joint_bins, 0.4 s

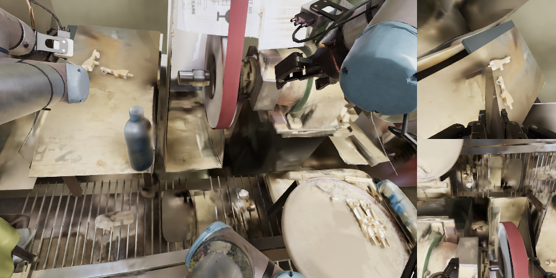R joints 46 -127 112 -95 -70 -41, 373 -279 424, 48 2 -88, -2 100 1, 88. L joints 85 -79 113 -166 -93 119, 663 293 244, 65 -12 -75, 60 -53 60, 21. Camera -6 5 722, 60 -20 -77, -12 -98 15

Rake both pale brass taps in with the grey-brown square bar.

128 128 128 128 128 128 255 131 117 154 107 127 190 0
